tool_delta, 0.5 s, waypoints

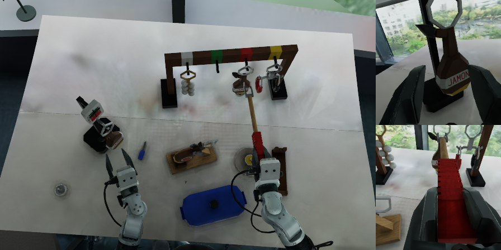R 210 930 289, -8 19 98, 100 -3 9, 22. L -207 984 291, -40 -7 91, 90 17 41, 43. Camera 1132, 1 93 37, 100 -1 0

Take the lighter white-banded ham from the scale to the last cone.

R500500500500500500478 L507512514512489477499
